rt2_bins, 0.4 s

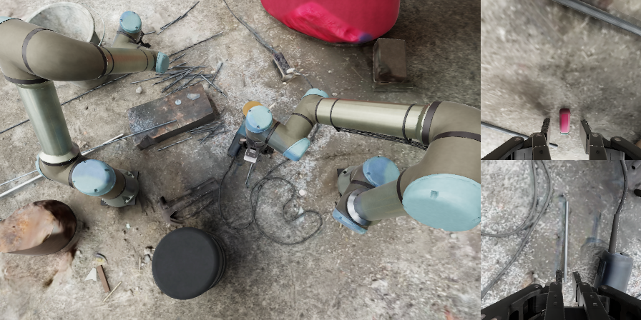R 125 -72 78, 2 0 -100, 31 95 1, 17. L 675 496 13, 35 38 -86, -73 69 0, 41. Camera -207 -18 1082, 28 0 -96, -1 -100 -1

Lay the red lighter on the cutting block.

0 128 128 128 128 128 128 206 128 128 128 128 129 126 252
